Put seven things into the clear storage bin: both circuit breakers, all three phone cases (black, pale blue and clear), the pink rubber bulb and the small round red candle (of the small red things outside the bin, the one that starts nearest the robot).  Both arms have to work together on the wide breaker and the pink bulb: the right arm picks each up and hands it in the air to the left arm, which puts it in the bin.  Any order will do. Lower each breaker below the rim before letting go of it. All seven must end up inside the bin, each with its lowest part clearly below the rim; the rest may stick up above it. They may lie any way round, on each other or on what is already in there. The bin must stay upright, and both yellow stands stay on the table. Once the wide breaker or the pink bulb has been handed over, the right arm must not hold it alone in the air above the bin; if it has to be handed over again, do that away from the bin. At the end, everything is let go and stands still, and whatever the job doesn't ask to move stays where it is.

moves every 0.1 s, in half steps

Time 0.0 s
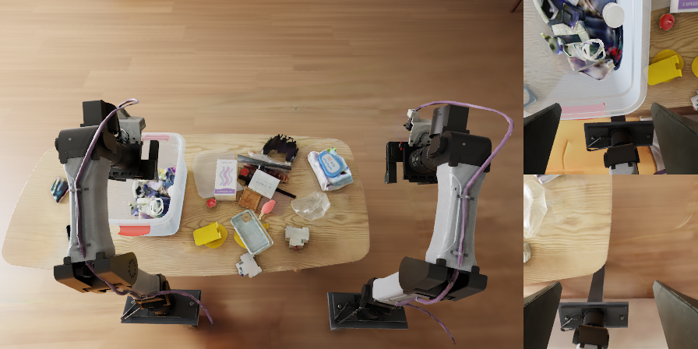C558 R595668351501589546600500498087 L419669354504590543600497496087

L525516497500494500460
L550532494502488502460
L545524491502488502460
L546516485505480503479
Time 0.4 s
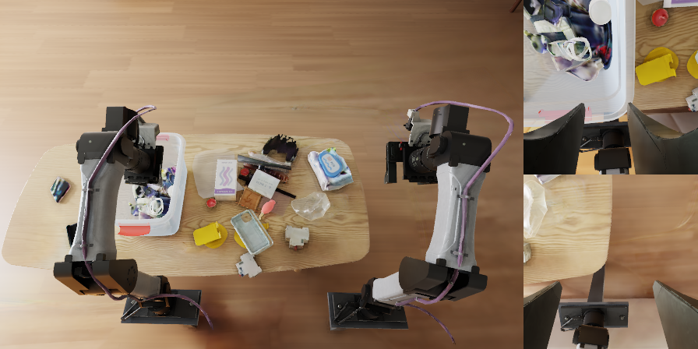C558 R595668351501589546600500498087 L426675354503591540600498497035

L550518486509476504486
L565528485507474504500
L546520487508476502500
L543520491508472502500
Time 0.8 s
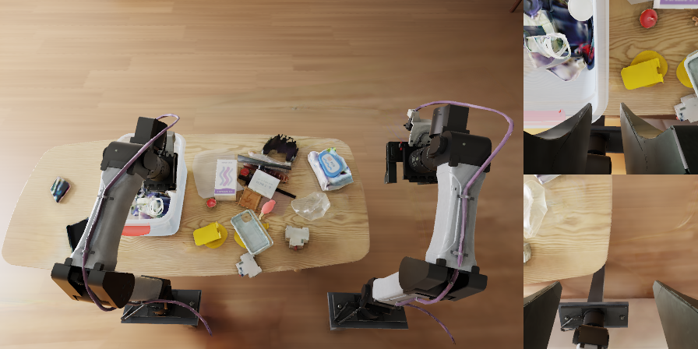C558 R595668351501589546600500498087 L436681352499591541600500503027

L549522492510472502500
L561528491510472502500
L544520493510474502500
L542520495510472502500
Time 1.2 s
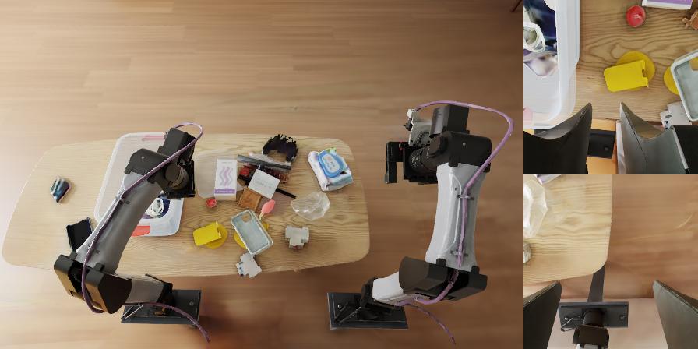C558 R595668351501589546600500498087 L446687350493591541599502511027

L550524496510470502500
L560534494510470502500
L545530501508474502500
L546532504507472504500
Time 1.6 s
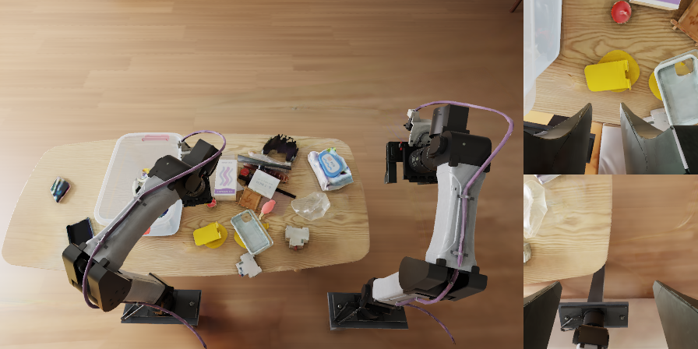C558 R595668351501589546600500498087 L455692348488590542598504520027

L553534503507472504500
L566542500507472504500
L549534502508476502500
L548532504510474502500
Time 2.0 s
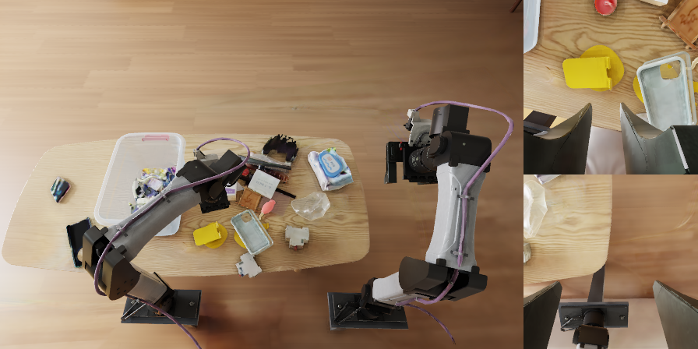C558 R595668351501589546600500498087 L465699346482590541596506528027

L554532503510474502500
L569540500510474502500
L554526505510478500500
L558518508513476499500
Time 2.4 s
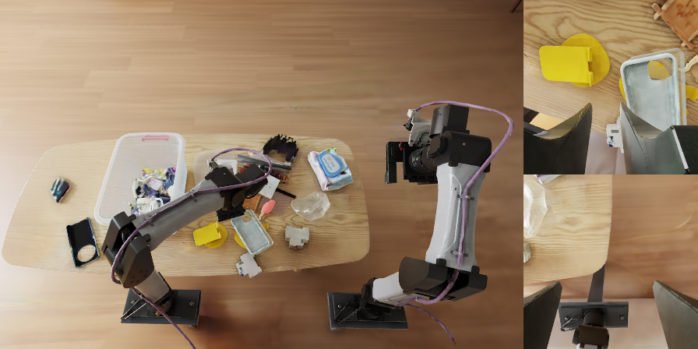C558 R595668351501589546600500498087 L474708344475589538593510536027

L565514512515476497500
L571518511513478497500
L562520507511478498500
L541504511511482496500
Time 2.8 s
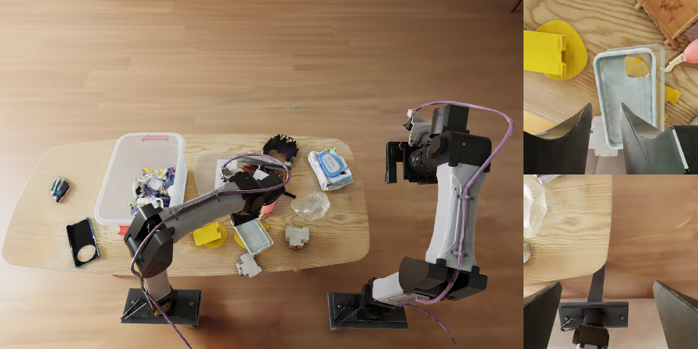C558 R595668351501589546600500498087 L483713343471588537589511544027

L536498512513486497500
L534496513511488496500
L536500512511490498500
L533500509509492498500
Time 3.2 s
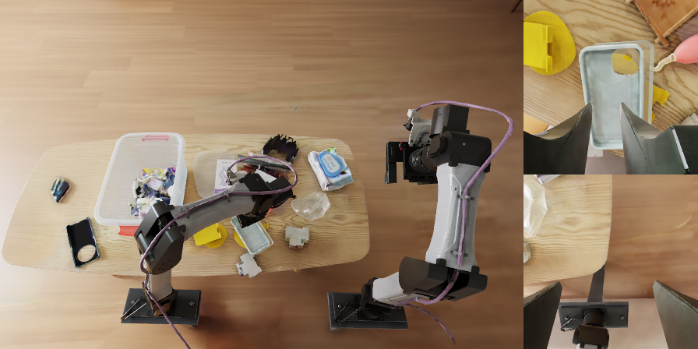C558 R595668351501589546600500498087 L487715343469587537587510549027

L529498508509492498500
L527494510509494498500
L527496510509494498500
L527496510509494498500
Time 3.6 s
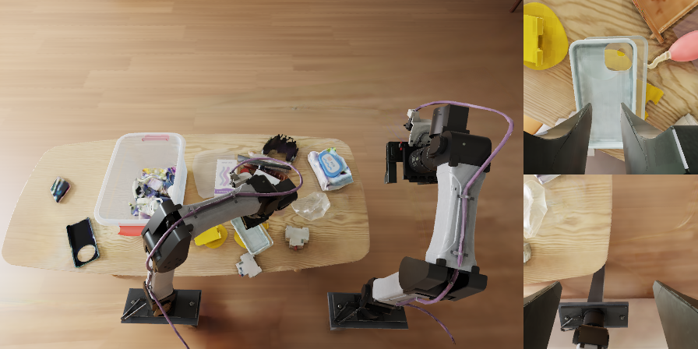C558 R595668351501589546600500498087 L490717343468587537585510551027

L525496509509494498500
L520494510509496498500
L514490511508498500500
L512488511508498500500
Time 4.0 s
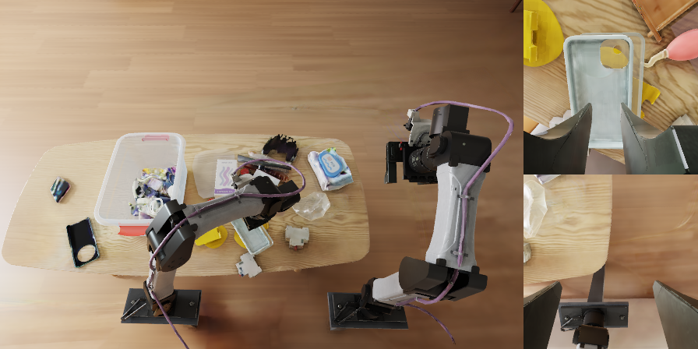C558 R595668351501589546600500498087 L491718343467587537584510553027

L512488511506500499500
L512488511507500497500
L512488511507500497500
L508490510506500499500
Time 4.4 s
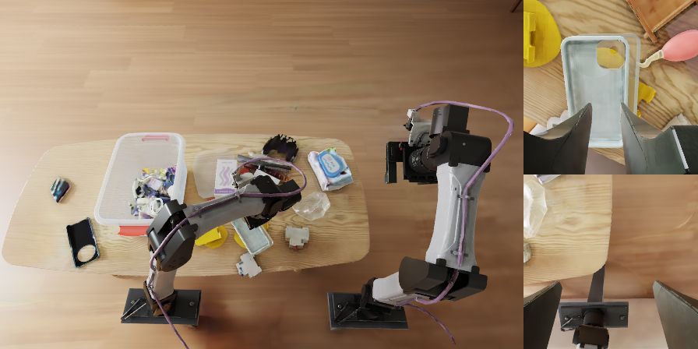C558 R595668351501589546600500498087 L492717344468587538584508553027

L505494507
hold
hold
hold
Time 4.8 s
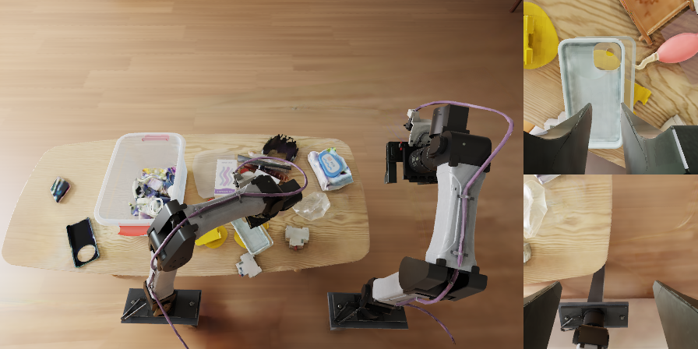C558 R595668351501589546600500498087 L492716344467586540584508553027

hold
L507516497
L511530496
L513542495
L508544493
L498540491
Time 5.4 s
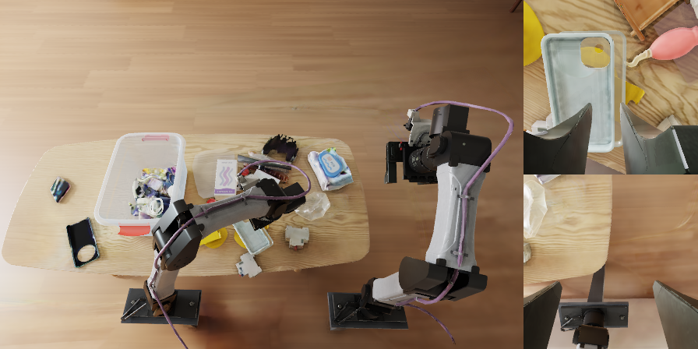C558 R595668351501589546600500498087 L495720345468586541585506553027

L496538491495498503500
L495534493
L495534493
L492528490495498503500
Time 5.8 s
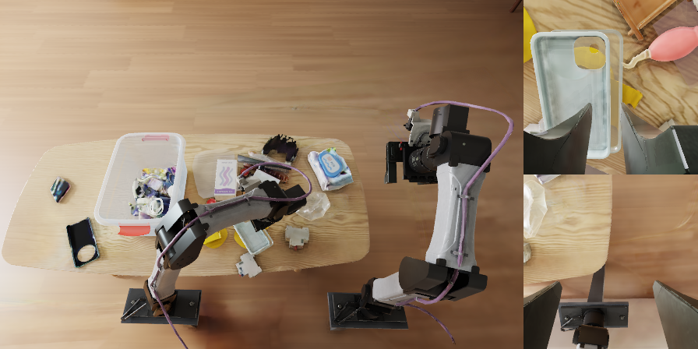C558 R595668351501589546600500498087 L496723345468586540584506553027

L494528491495500503500
L496530491
L496530491495500503500
L494528491495500505500
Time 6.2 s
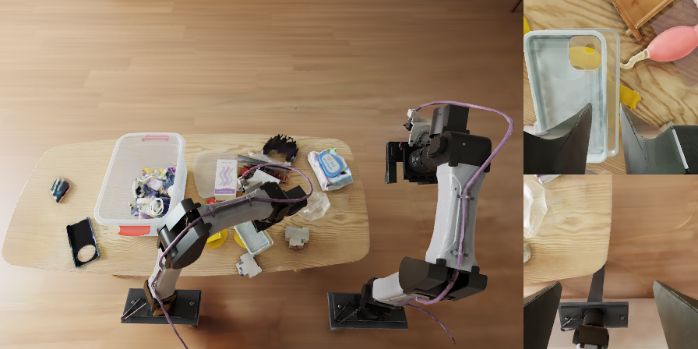C558 R595668351501589546600500498087 L497725345468586540584506554027

L494524491495500503500
L494520491
L494516491
L492516490
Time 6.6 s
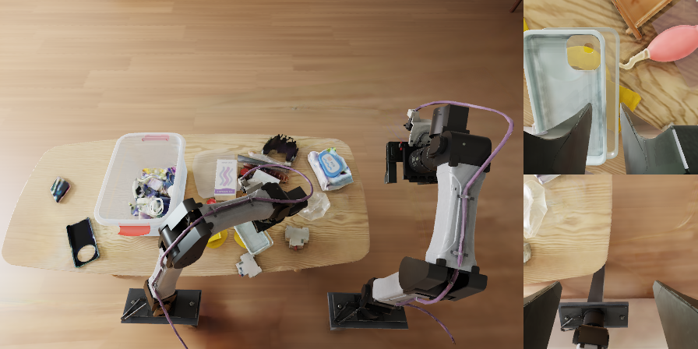C558 R595668351501589546600500498087 L497726345468586540584507554027

L492516490
L492516490
L493512492
L497508493
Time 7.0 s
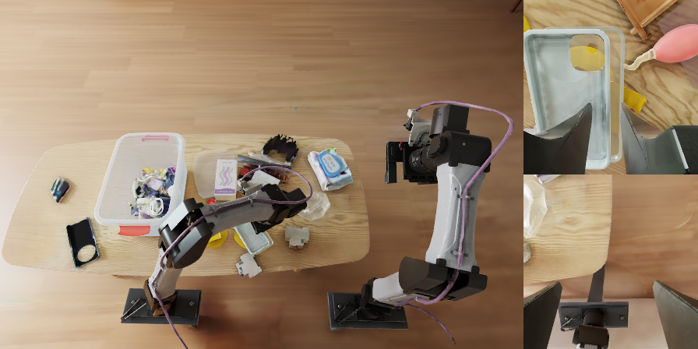C558 R595668351501589546600500498087 L496727344467586539584508553027

L499504496
hold
hold
hold
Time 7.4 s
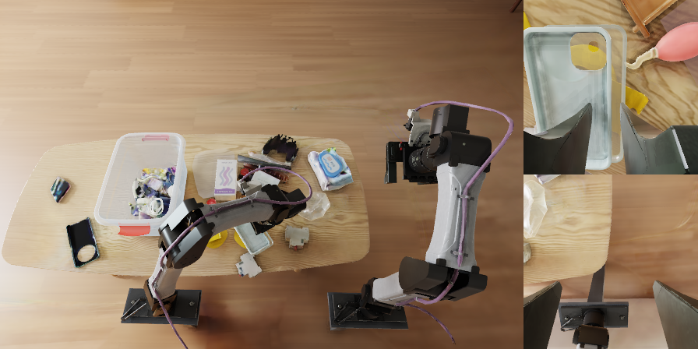C558 R595668351501589546600500498087 L496728344467586539584508553027

hold
L500500500500500500474
L500498500500500500474
L500498500500500500489
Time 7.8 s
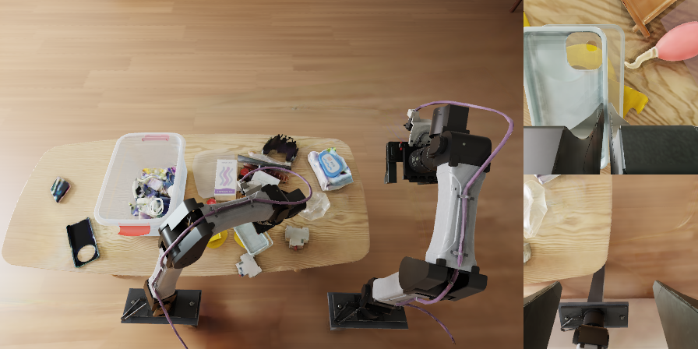C558 R595668351501589546600500498087 L496728344467586539584508553004

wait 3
L498494502
L498488502
L493470503
L489454504
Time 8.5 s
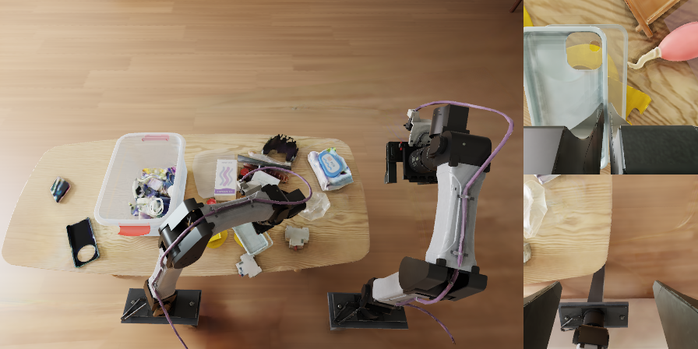C558 R595668351501589546600500498087 L495728343465586537584511553004

L486430507
L491408514506500493498
L501416516509500488498
L506434520509500488498
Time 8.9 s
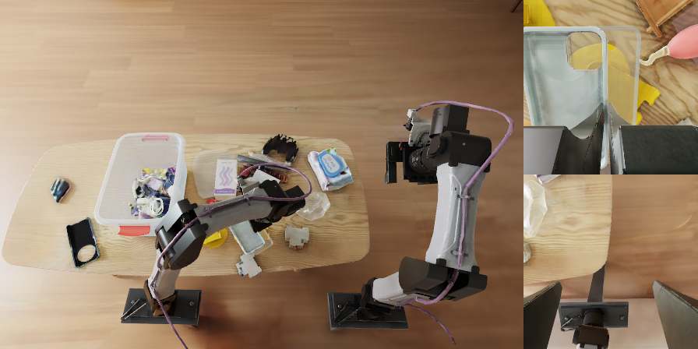C558 R595668351501589546600500498087 L493721342464586537584512553004

L503456517506502491498
L503464515506502493498
L501466515506500493498
L501466515506500493498
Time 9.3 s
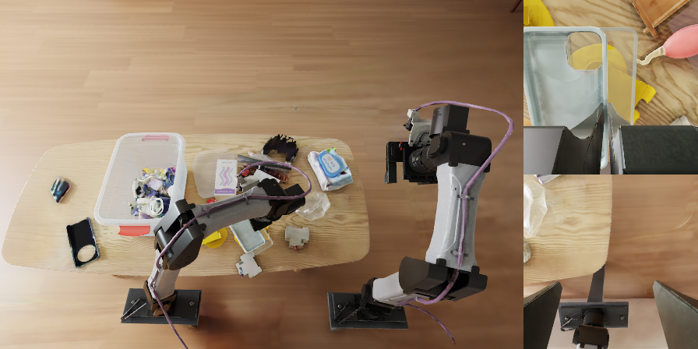C558 R595668351501589546600500498087 L493719343465586537584511553004

L501470513506500493498
L502476509505502495498
L501488504
L500496502
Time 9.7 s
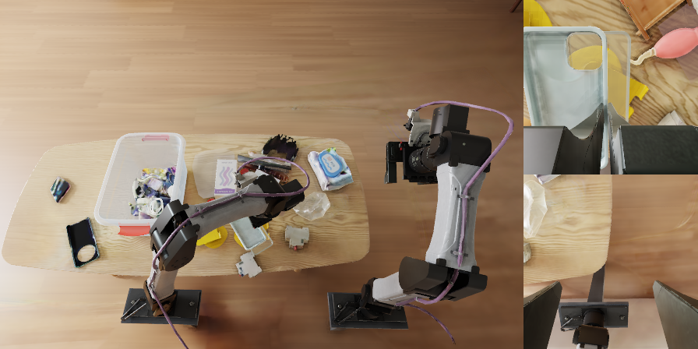C558 R595668351501589546600500498087 L494716344468586539584507553004

hold
hold
hold
hold
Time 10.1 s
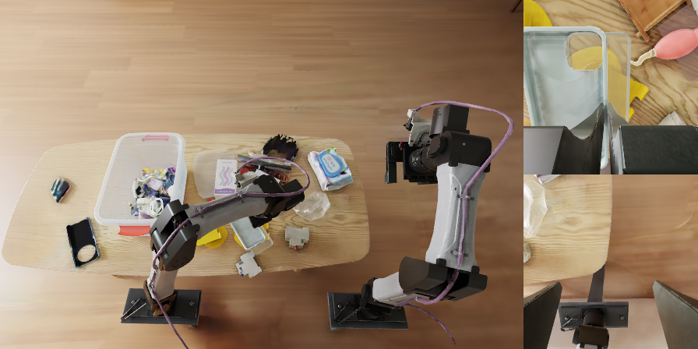C558 R595668351501589546600500498087 L494716344468586539584508553004

hold
hold
L480480506500504500498
L463456512500510500498
L435426519502518500498
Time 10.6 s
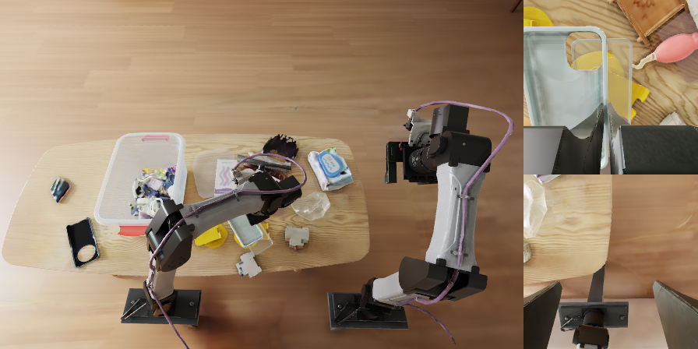C558 R595668351501589546600500498087 L491711346469586541586506551004

L415408523504526501498
L401408522501530504498
L393418520498534510498
L390432519493536515498
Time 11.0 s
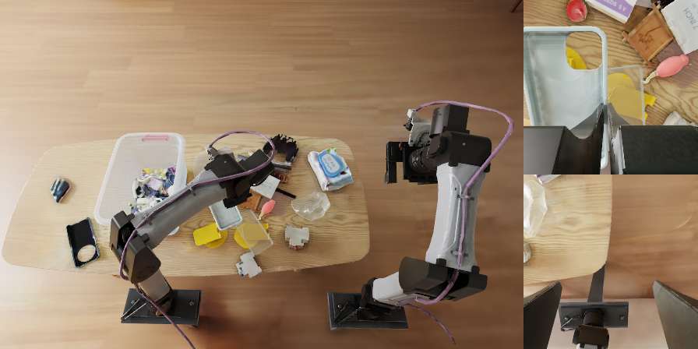C558 R595668351501589546600500498087 L476692352477584548591500542004

L392438518489538514498
L407452515486536509498
L423458514487534505498
L434466513487534501498
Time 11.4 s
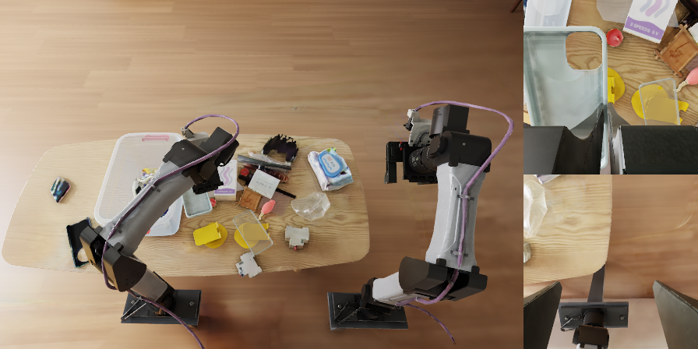C558 R595668351501589546600500498087 L458683355478585548595506532004

L460480506487528501498
L459486508488526497498
L452488512489524496498
L435486517489522494498
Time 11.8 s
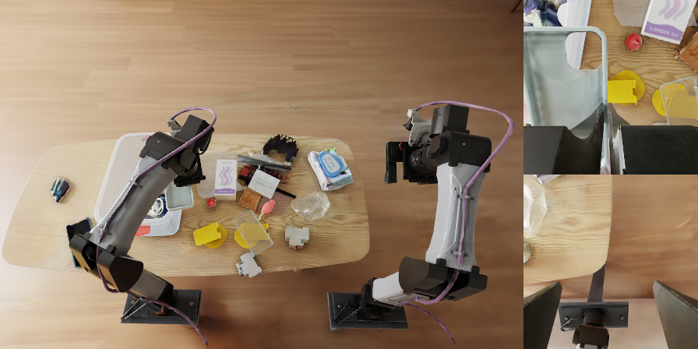C558 R595668351501589546600500498087 L447680358481588545597508524004

L459486512493522492498
L461496510494524489498
L454504513493524484498
L439508520493522484498
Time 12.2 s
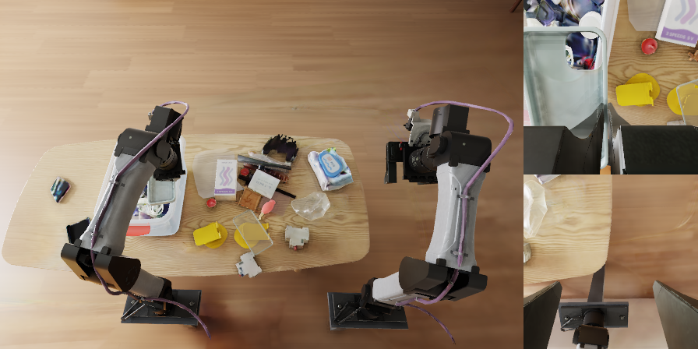C558 R595668351501589546600500498087 L435677360487589543598505520004

L463512512493520486498
L468526514495524485498
L465538519496522483498
L450554516492522482498
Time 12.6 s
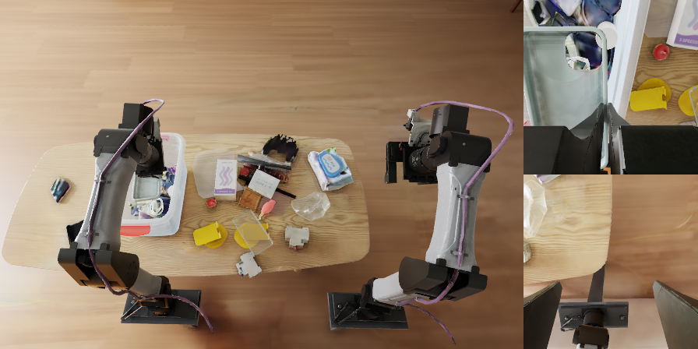C558 R595668351501589546600500498087 L425679363493590544599500515004

L470550508489520483498
L477560511491522484498
L478574518492522482498
L466590517487520483497
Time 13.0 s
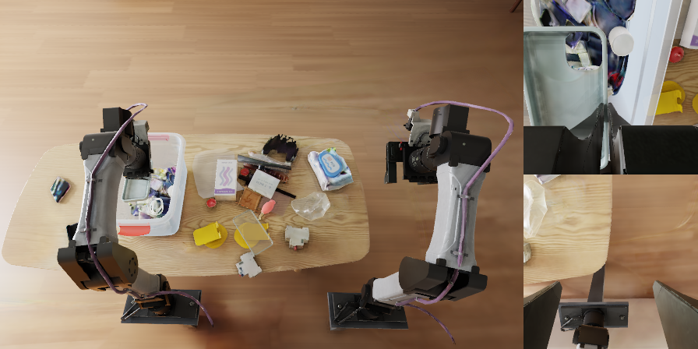C558 R595668351501589546600500498087 L416684364499590544599496511004

L481576512487518485497
L485582513487518485497
L483590515489518483497
L474604515487516483497
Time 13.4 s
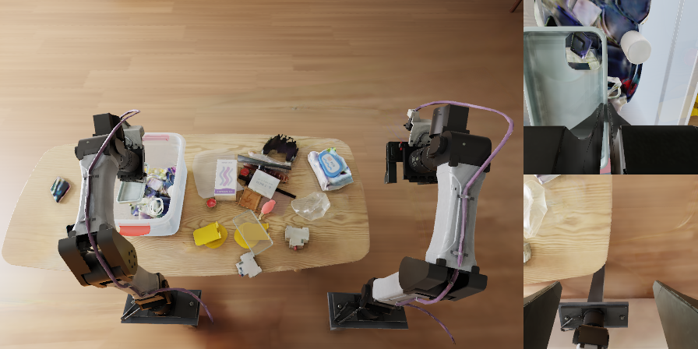C558 R595668351501589546600500498087 L409693367503591542600494506004

L488590508487514483497
L497590505489514485497
L499586506493512486497
L497590503491512486497
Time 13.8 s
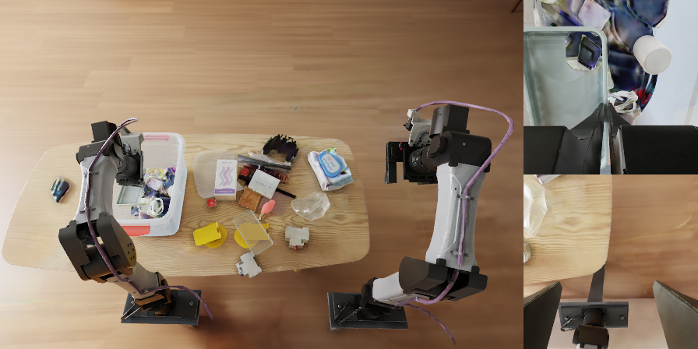C558 R595668351501589546600500498087 L405703368506591540600492502004

L500588500489510485497
L506574499491508486497
L511564498493508486497
L513560497493506486497
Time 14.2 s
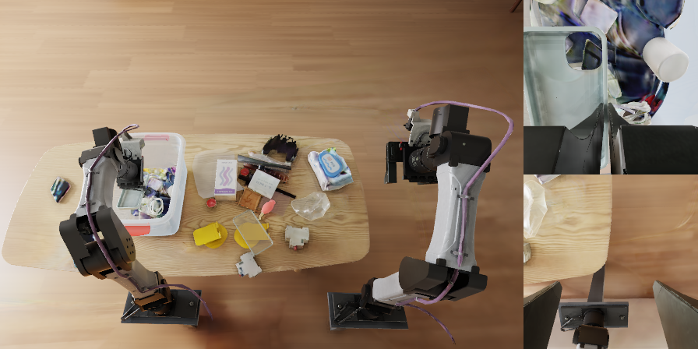C558 R595668351501589546600500498087 L403709369508592539600491500004

L515560495493506486497
L515560495491504486497
L516556493490504488497
L513556495492504488497
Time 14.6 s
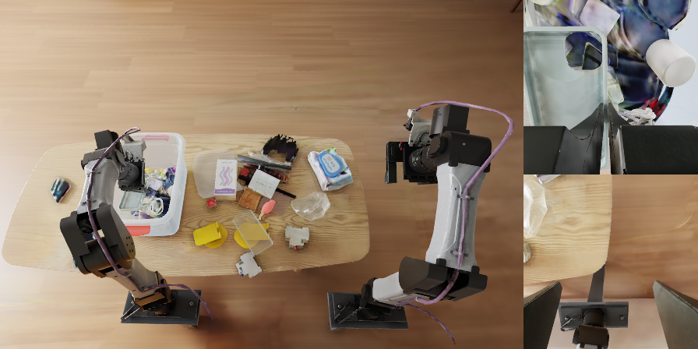C558 R595668351501589546600500498087 L403713369509592538600491499004

L514556493492504488497
L514552493492504488497
L516546493493502486497
L516542493493502486497
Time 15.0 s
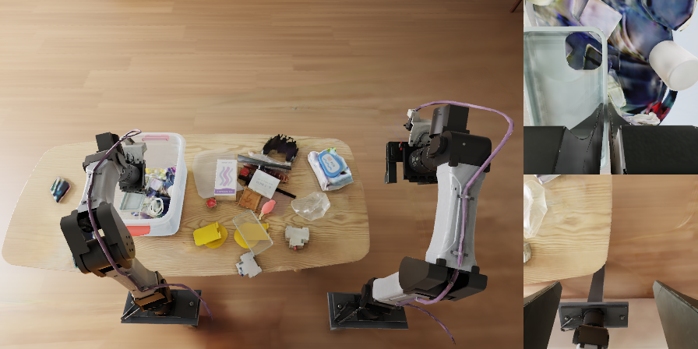C558 R595668351501589546600500498087 L403715369509592538600491499004

L518538494493502486519
L518540492492502488519
L518538494492502488514
L516532493492502488500
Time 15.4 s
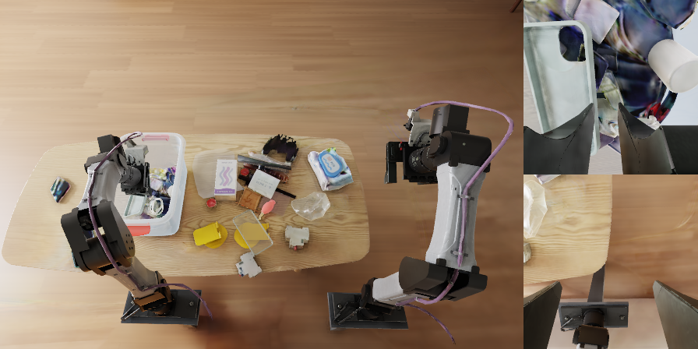C558 R595668351501589546600500498087 L404718369512592536599488499022

L511518496497502493500
L507508497
L503504497
L501504496
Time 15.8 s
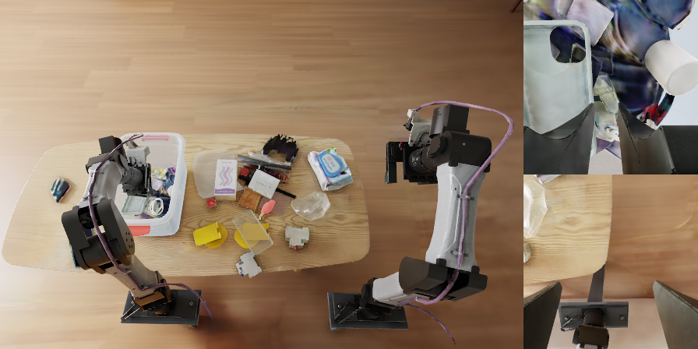C558 R595668351501589546600500498087 L405719369514592536599486498022

L501502496
L501502496
L501502496
L501502496
L501502496
L501502496
L504470493
L508440491498498500500
L523396489501494504505
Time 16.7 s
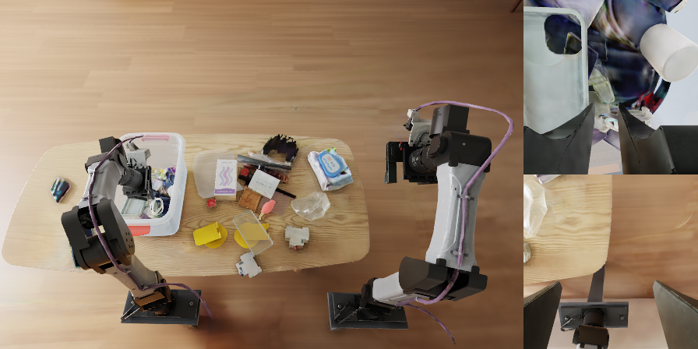C558 R595668351501589546600500498087 L406718364516594529599483500023

L535356499510490508505
L550334505519486514500
L562330499523482517500
L578352488519474516500
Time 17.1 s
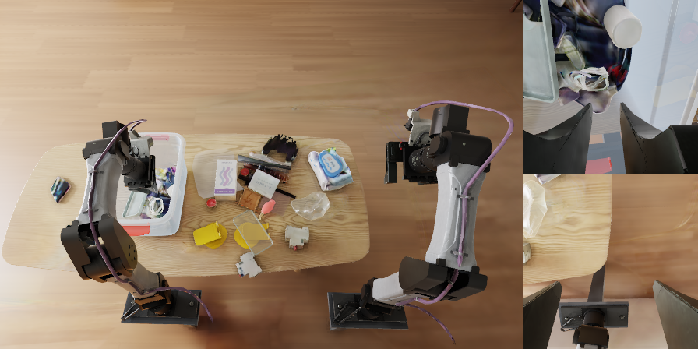C558 R595668351501589546600500498087 L417698361513594530599486502027

L588372480517468516500
L586406481516466514500
L575432485516464514500
L566448486514462511500
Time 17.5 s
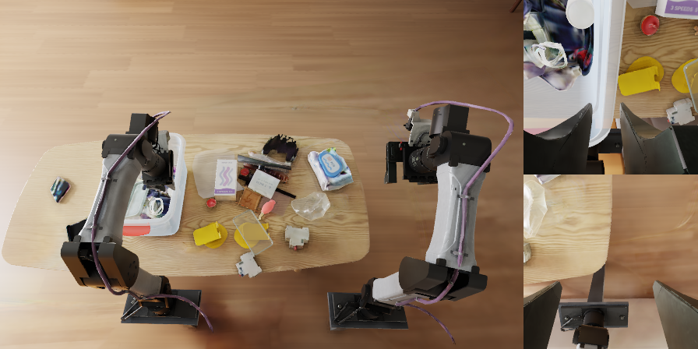C558 R595668351501589546600500498087 L433688357505595532599491510027

L545454491514466509500
L546462495519468508500
L554470495521472508500
L570478490519474508500
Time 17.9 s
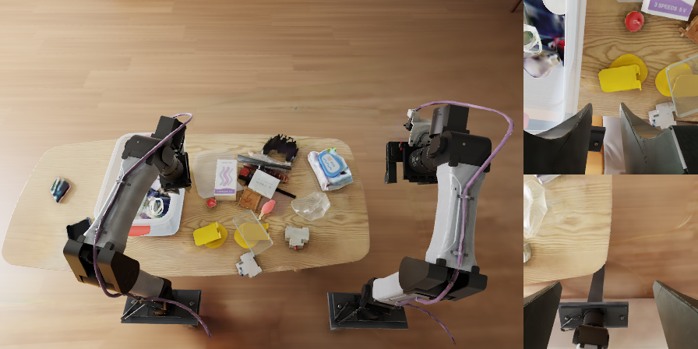C558 R595668351501589546600500498087 L444688355498594533598495518027

L548482494517476508500
L544496497515474507500
L549510498514474509500
L562520497512476509500
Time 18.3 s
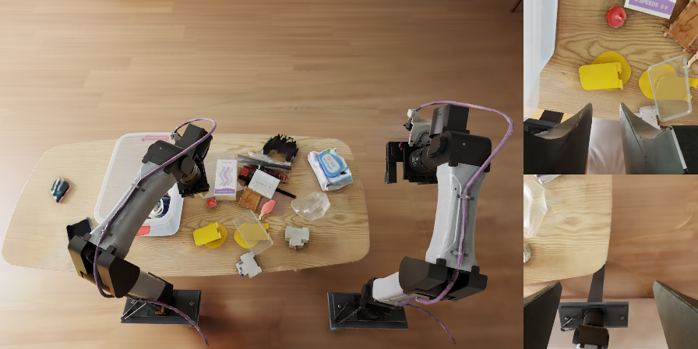C558 R595668351501589546600500498087 L455689352494593536597497524027

L547516502510478508500
L544524505510476508500
L548530506512476509500
L559538502512476509500
